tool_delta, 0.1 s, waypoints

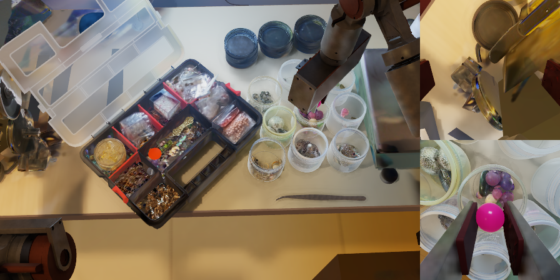R 204 882 492, 0 100 -1, 69 1 72, 20. L -421 870 399, 0 100 -1, -75 1 66, 84. Camera 986, 0 91 42, 100 0 0

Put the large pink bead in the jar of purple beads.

R502501529500501500490 L500499500500500500500
